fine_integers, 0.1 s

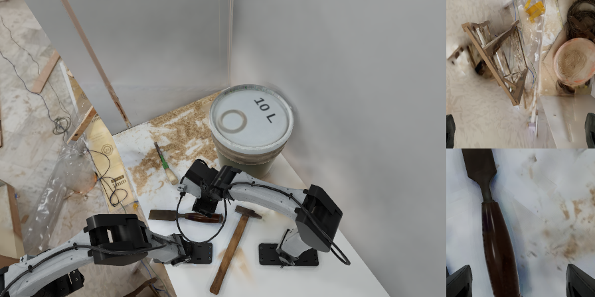R 148 116 110, 8 33 -94, 96 -27 -2, 70. L -122 488 142, 11 5 -99, 52 -86 2, 98. Camera -156 42 982, 51 1 -86, 2 -100 0
14816,11625,11020,-23088,-17474,-3860,7012,-12160,48806,14176,-30025,-8399,-1884,9805

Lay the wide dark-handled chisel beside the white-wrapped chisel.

12173,11687,12220,-20372,-18911,-4818,7016,-12061,48786,14089,-30031,-8445,-1940,9820
